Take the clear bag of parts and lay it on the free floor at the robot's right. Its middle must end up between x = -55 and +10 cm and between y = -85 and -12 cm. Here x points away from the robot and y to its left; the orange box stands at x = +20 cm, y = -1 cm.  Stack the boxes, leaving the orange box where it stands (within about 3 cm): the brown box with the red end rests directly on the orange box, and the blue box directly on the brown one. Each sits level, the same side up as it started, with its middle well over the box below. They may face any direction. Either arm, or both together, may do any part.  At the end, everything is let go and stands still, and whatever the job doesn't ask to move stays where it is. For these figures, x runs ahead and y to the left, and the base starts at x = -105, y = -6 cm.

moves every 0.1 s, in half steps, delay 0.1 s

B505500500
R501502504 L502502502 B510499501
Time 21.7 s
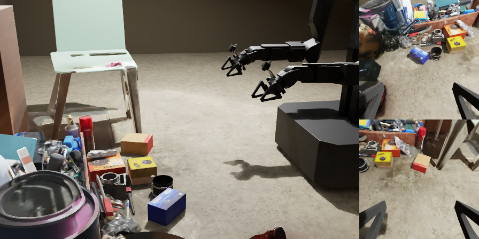C520 R560624763417555492483489598099e674599789 L579620630418552478484516597099e696598643

R501502504 B515498502
R501502504 B518498502
R501502504 B520497503
R501502504 B520497503
B520496502
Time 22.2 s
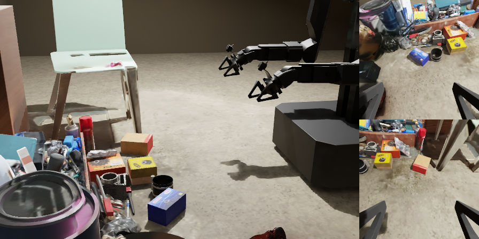C520 R556624762417555492483489598100e670599789 L575620629418552478483516597099e692598643

B520496503
B520496503
B520496503
B520496503
B520496503
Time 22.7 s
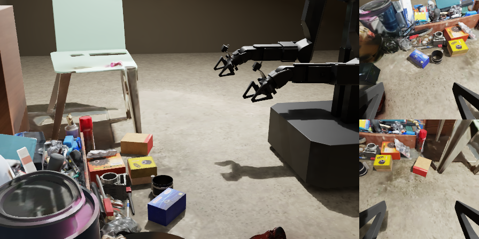C520 R549624761417555491482489598100e664599788 L569620628418552477483516597099e686598643

B520496503
B520497503
B520497503
B520497503
B520496503
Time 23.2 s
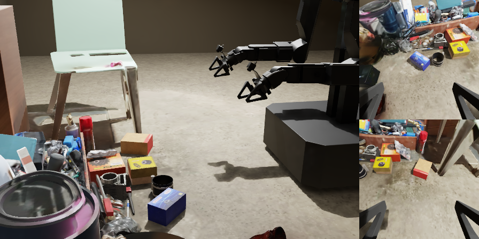C520 R543624760417555491481489598100e657599788 L563620627418552476482516597099e681598642

B520496502
B520496503
B520496503
B520496503
B520496503
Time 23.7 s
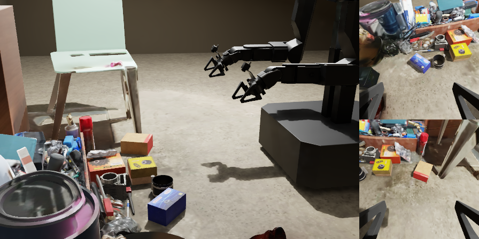C520 R536624758417555490481489597100e650599787 L558620626418552476481516597099e675598642

B520496503
B520496503
B520497503
B520497503
B520497503
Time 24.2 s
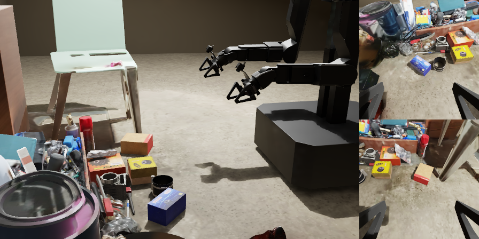C520 R530624757417555489480489597100e644599787 L552620624418552475481516597099e669598641

B520496503
B520496503
B520496503
B520496503
B520496503
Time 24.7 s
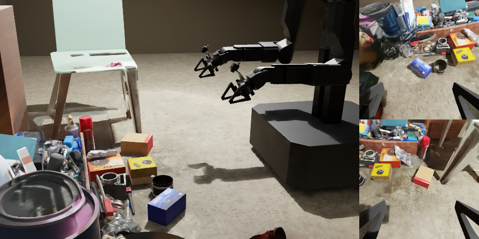C520 R523624755417555489479489597100e637599786 L547620623419552475480516597099e664598641

B520496503
B520496503
B520496503
B520496502
B520497502
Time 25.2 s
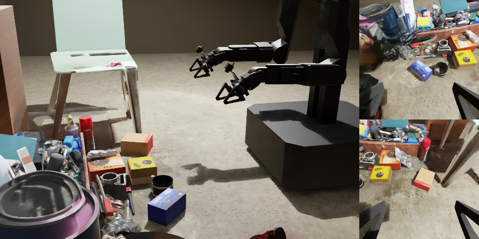C520 R517624754417555488479489597100e630599785 L541620622419552474479516597099e658598640

B520497503
B520497503
B520496503
B520496503
B520496503
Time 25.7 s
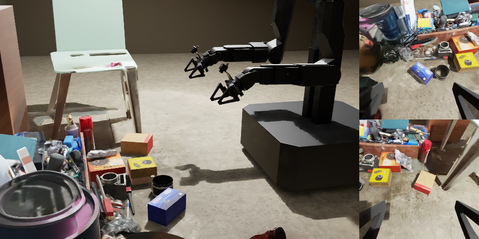C520 R510624752417555488478489597100e623599784 L536620620419552474479516596099e652598639

B520496503
B520496503
B520496503
B520496503
B520496503
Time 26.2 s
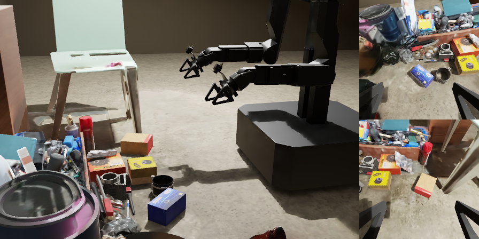C520 R504624750417555487477489597100e617599783 L530620619419552473478516596099e647598639

B520496503
B520496503
B520497503
B520497503
B520497503
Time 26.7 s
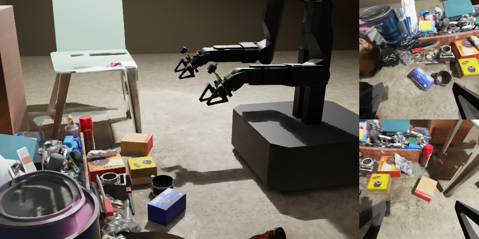C520 R498624749418555487477489597100e610599783 L525620617419552472477516596099e641598638

B520496503
B520496503
B520496503
B520496503
B520496503
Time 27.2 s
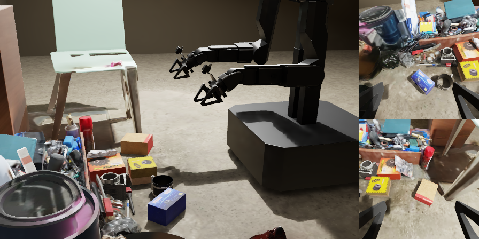C520 R491624747418555486476489596100e603599782 L519620615419552472477516596099e635598637

B520496503
B520496502
B520496502
B520496503
B520496503
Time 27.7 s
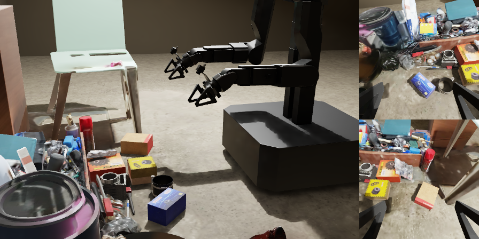C520 R485624745418555485475489596100e597599781 L514620614420552471476516596099e629598637

B520497503
B520497503
B520497503
B520496503
B520496503
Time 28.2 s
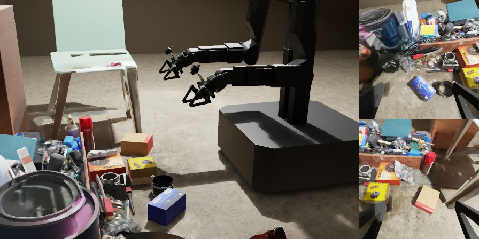C520 R478624743418555485475489596100e590599779 L508620612420552471475516596099e624598636

B520496503
B520496503
B520496503
B520496503
B520496503
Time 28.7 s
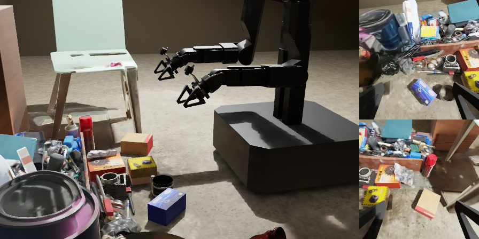C520 R472624741418555484474489596100e583599778 L503620611420552470474516595099e618598635

B520496503
B520496503
B520496503
B520496503
B520497503
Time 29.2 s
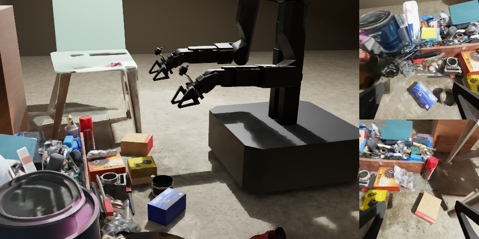C520 R465624739418555484473489596100e577599777 L497620609420552470474516595099e613598634

B520497503
B520497503
B520496503
B520496502
B520496502
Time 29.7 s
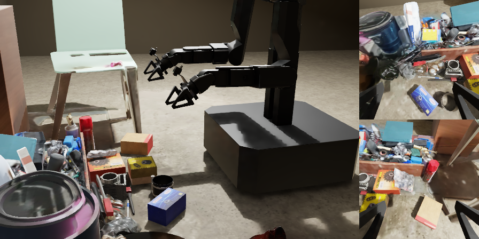C520 R459624737418555483472489595100e570599776 L492620607421552469473516595099e607598633

B520496503
B520496503
B520496503
B520496503
B520497503
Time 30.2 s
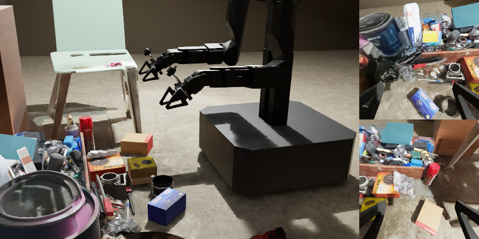C520 R453624736418555482472489595100e563599775 L486620606421552468472516595099e601598632

B520497503
B520497503
B520497503
B520496503
B520496503
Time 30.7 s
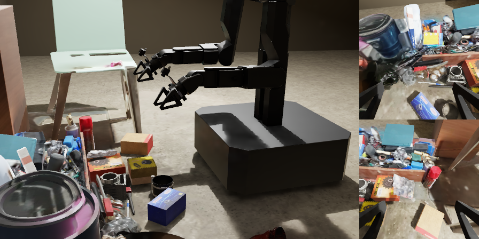C520 R446624733418555482471489595100e557599774 L481620604421552468472516595099e596598631

B520496503
B520496503
B520497503
B519497503
B519497503
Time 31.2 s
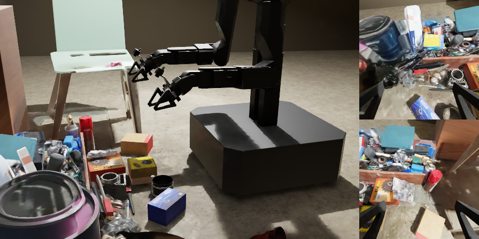C520 R440624731419555481470489595100e550599772 L475620602421552467471516594099e590598630

B519497503
B520497503
B520496503
B520496503
B520497503
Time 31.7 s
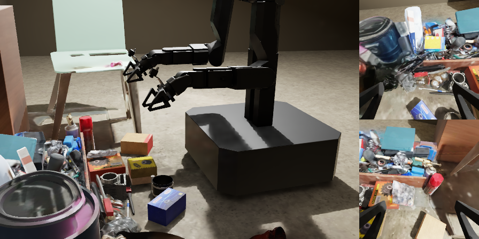C520 R434624729419555481470489595100e544599771 L470620600421552467470516594099e585598629

B520497503
B520497503
B520497502
B520497502
B520497503
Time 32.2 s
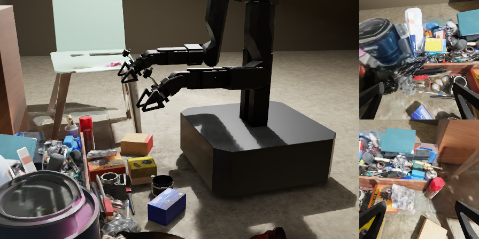C520 R427624727419555480469489594100e537599770 L465620598422552466470516594099e579598628

B520497503
B520497503
B520497503
B520497503
B520497503
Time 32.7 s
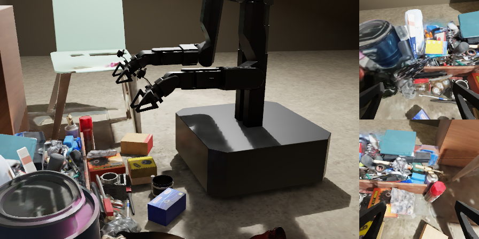C520 R421624725419555480468489594100e530599768 L459620596422552466469516594099e573598627

B520497503
B520497503
B520498503
B520498503
B520498503
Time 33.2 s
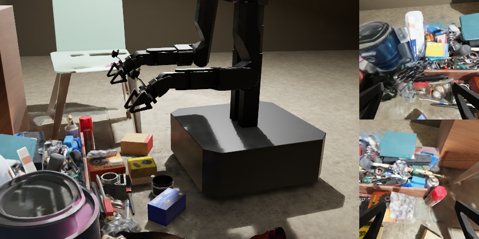C520 R415624723419555479468489594100e524599767 L454620594422552465468516594099e568598626

B520498503
B520498503
B520498503
B516499502
B511500501
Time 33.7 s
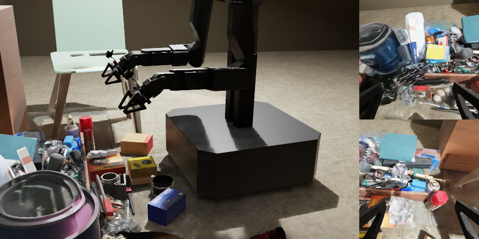C520 R409624721419555478467489594100e518599766 L449620593422552465468516593099e563598625

B506500501
hold
hold
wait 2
R504512495504500499493
R508522488506500500493
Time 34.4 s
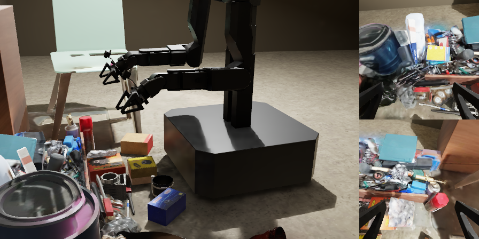C520 R407624720419555479467488594098e515599765 L447620592423552464468516593099e561598625

R517548474513500500489
R525568462520500498492
R528564459511498493500
R528564461511498493492
R523566470518500497493
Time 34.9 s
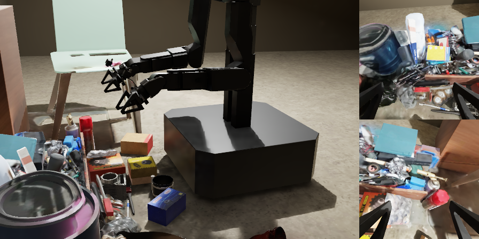C520 R409633716418555486468476592082e516600760 L447620592423552464468516593099e561598625

R532580456521500494500
R528562461513498494500
R520554460510498495492
R513554466517500499492
R520570454520500498500
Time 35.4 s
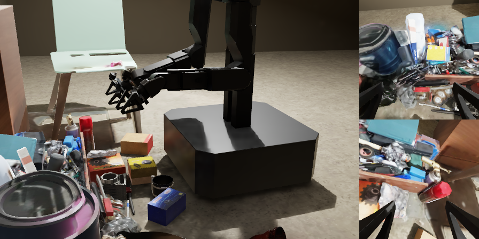C520 R414647711418557496470462587070e516601754 L447620592423552464468516593099e561598625

R522554453512496496500
R522554459513496494493e475496468
R513554466519500500493e464494463
R516568457522498499500
R518554458513496494500
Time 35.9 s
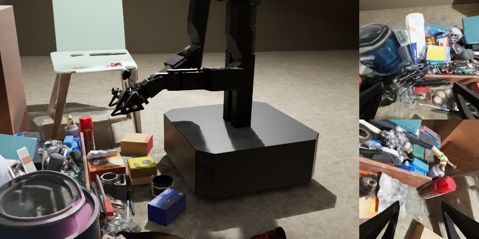C520 R418660704417556506471449581060e511600745 L447620592423552464468516593099e561598625

R527556456513496492492
R520558466519500500492
R521568461520500496500
R524556459516498490500
R521538482508498490500
